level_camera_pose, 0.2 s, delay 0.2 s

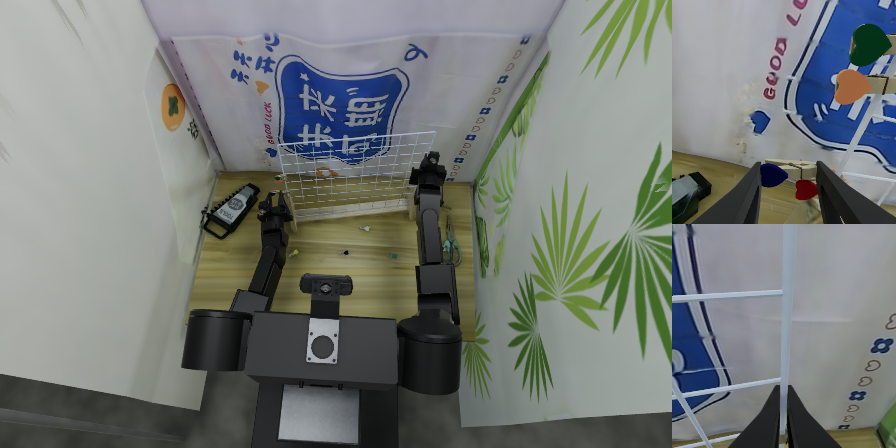R 292 998 765, 11 13 99, 99 -1 -11, 4. L -194 1128 705, -6 -4 100, 97 -26 4, 37. Camera 1365, 1 88 47, 100 -1 0
R573750441511513599599499489004 L452782426494496600597474504037

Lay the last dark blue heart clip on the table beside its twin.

R574749441511514598599499489000 L450782425493495600596473505028
